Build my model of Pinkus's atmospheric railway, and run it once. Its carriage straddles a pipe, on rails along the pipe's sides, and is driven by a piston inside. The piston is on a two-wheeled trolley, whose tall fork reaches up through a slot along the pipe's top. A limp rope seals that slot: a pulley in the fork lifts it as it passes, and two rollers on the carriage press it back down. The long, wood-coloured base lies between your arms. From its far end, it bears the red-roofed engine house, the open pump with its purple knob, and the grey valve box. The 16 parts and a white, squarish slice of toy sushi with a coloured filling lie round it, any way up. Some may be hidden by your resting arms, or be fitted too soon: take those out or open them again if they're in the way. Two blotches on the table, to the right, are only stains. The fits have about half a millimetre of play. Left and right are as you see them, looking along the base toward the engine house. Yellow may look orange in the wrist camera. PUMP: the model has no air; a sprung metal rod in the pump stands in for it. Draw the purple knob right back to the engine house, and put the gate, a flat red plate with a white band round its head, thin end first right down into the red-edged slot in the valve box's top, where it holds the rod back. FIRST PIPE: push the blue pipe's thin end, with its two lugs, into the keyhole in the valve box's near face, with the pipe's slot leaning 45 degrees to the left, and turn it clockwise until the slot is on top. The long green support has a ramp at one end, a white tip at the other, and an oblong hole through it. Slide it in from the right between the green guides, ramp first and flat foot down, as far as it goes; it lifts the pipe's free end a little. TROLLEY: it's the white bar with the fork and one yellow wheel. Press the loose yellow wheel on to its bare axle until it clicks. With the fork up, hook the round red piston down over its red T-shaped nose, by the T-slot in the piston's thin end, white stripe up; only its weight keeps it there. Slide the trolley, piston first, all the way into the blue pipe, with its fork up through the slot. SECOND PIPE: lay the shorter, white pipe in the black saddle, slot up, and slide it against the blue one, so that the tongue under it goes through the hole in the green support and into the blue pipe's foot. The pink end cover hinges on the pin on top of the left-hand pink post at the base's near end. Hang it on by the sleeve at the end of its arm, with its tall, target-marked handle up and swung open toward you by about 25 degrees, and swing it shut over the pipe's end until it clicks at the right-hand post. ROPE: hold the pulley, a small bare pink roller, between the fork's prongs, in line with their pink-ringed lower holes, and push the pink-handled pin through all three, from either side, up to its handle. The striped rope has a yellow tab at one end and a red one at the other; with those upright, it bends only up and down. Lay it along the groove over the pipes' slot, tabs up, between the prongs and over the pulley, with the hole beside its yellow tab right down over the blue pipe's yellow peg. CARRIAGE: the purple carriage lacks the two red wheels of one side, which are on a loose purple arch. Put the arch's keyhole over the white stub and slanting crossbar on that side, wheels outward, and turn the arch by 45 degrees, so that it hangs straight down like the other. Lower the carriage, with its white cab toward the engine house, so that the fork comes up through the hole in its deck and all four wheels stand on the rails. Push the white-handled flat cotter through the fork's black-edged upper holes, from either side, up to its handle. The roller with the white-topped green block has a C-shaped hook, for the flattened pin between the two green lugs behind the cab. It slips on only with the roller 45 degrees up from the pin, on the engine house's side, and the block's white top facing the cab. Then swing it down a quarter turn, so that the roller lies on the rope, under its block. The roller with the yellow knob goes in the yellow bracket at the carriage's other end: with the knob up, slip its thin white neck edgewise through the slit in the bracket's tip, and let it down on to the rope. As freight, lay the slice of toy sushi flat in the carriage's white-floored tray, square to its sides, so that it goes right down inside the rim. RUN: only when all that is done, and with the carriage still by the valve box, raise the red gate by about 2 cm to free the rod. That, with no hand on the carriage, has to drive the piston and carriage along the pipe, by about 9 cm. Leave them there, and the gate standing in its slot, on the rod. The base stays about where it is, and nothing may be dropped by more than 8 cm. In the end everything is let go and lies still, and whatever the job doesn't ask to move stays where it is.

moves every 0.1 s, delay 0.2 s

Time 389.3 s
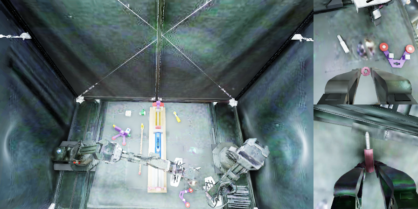C563 R591799253530595506525498403012 L545781272552584484525503597016

R497481496500502501490 L501482501501501498490
R497480497500504500490 L500488501502503497490
R498480498500505499490 L500491502503504497490
R498480498500505499490 L499496502504504498490
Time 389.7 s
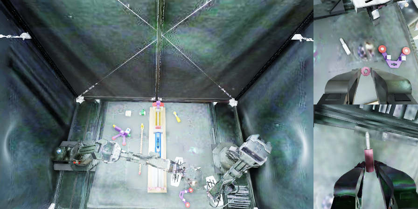C563 R592794254531595506523499403012 L545775272553583484526502597016

R498480498500506499490 L498498502504504498490
R498480498499506499490 L498498503504504498490
R498480497499505499490 L497498501504505498490
R497481497499505499490 L498497502503504498490
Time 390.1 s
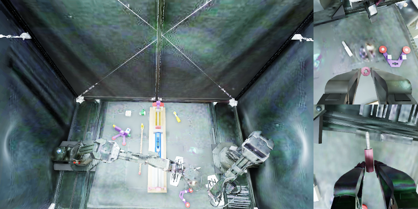C563 R592788255533594505518499402012 L545774273555582485530498595016

R497481498500506499490 L497497502504505498490
R497480498499507499490 L497498503505505498490
R497480499499508499490 L497497503505506498490
R497480498499509500490 L498497503505506497490
